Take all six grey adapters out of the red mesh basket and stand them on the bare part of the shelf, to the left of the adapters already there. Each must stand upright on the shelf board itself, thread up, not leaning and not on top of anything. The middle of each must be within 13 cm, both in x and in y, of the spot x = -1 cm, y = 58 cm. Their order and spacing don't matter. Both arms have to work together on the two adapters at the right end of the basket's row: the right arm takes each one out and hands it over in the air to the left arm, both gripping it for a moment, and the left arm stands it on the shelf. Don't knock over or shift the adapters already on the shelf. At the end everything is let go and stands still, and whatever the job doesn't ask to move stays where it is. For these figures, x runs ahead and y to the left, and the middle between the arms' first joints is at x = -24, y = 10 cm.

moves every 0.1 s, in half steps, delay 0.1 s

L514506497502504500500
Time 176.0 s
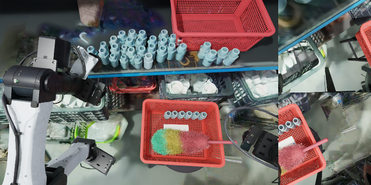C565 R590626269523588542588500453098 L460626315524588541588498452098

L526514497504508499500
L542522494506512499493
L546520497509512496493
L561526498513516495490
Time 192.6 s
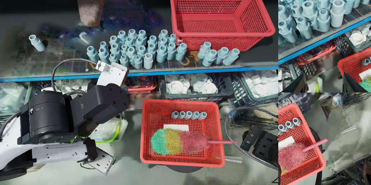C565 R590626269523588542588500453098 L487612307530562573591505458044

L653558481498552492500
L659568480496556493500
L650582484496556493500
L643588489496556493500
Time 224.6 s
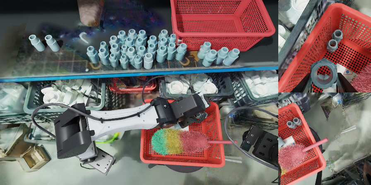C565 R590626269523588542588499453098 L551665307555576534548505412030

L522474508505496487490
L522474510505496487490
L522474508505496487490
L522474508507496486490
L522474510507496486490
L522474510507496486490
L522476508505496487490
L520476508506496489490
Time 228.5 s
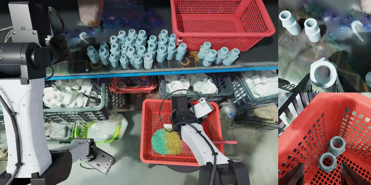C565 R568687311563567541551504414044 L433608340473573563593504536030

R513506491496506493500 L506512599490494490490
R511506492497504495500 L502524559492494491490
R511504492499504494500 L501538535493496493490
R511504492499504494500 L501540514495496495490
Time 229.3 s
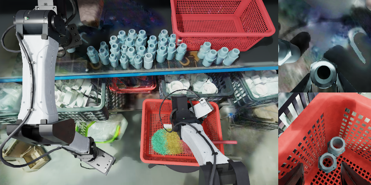C565 R568687311563566541551504414044 L434620356476582551593504537030

R511504492497504495500 L499496515512498500490
R511504492497504495500 L497494515510498498490
R509504492497504495500 L497494515508498498490
R509504492497504495500 L499494515506498499490
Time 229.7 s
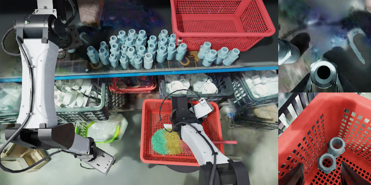C565 R568687311563566540551504414044 L434620356476581554593503537030

R509506492497504495500 L498494513
R507506493 L498494513506498499490
R505506493 L497494513
R505506495 L497494513
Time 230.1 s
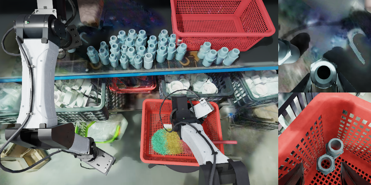C565 R569687311565565540550503414044 L434620356476581554593502537030

R505506495 L499494515
R505506495 L497494513
R505504495 L498494513
R505504495 L499494515
R503504495 L498494513
R503504495 L498494513
R503504495 L497494513
R503504495 L498494513
R503504495 L498494513
R501504496 L497494513
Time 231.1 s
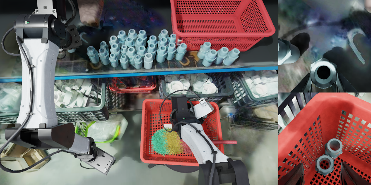C565 R569687311565565539550502413044 L434620356476581554593502537030

R501502496 L497494513
L499494515
L499494515
L498494513
L497494513
L498494513
L498494513
L498494513
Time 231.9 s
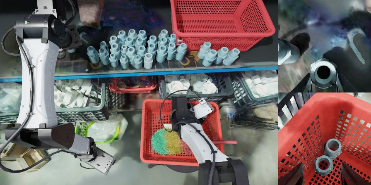C565 R570688311566565539549502413044 L434620356476581554593502537030

L498494513
L498494513
L497494513
R505508503 L498498513
R509514504 L498502513
R514528507 L498504513
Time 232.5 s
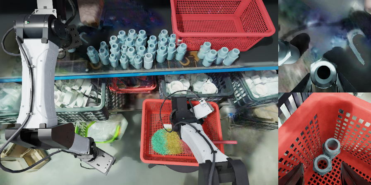C565 R570688310566565538549501413044 L434620356476581554593502537030

R515536513 L498502509
R512540518 L497500507502500500516
R506540521504496501500 L499498504502500500516
R502530520507494503500 L500488502502500500514
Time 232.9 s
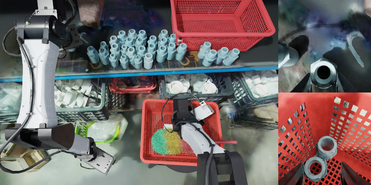C565 R572695309567565535547499412044 L434620357476580555593502537037

R498522521507494503500 L500476498
R498510519507494503500 L501456485504500501500
R495506517505496503500 L503440475
R496506511503496504460 L504438448507502505500
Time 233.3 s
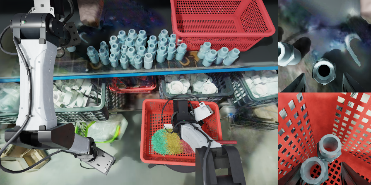C565 R573698311567564537548501412044 L434615356476578558593500537044

R496506509501496504460 L501440426512504508500
R495508507500496502476 L500456388519508512500
R495508507498496502476 L497456358532512516500
R495496505499496504476 L527468354540536516505
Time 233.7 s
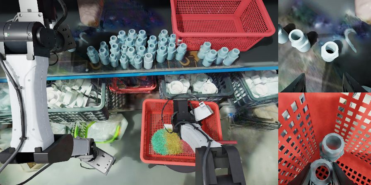C565 R573697311567564537548502412024 L435608343476574563593499536044

R495486503 L558470372546556515505
R494464499498494502490 L601484416538580508506
R495442497498492502490 L629494451532596506500
R493408493501486504490 L647506480521606502505
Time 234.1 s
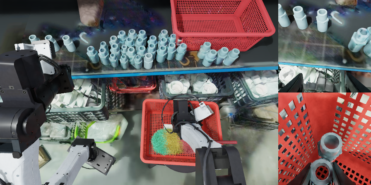C565 R573697310567564536548500412024 L443606317492558581599499510051

R493386493503482504490 L656512484516608501500
R491366486502472502490 L658510476520610496500
R492358479498464502490 L656512464523610493500
R483352469494446501490 L645520452522608489500
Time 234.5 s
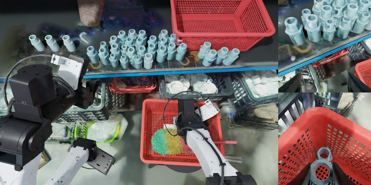C565 R573677307564563543555502416024 L467613312541555573588498453054

R476348462492430500490 L639522443523610485500
R461364461492412500490 L632534428525612481500
R448384464491398498490 L626542415526612476500
R435408470491390498490 L622546410525606472500
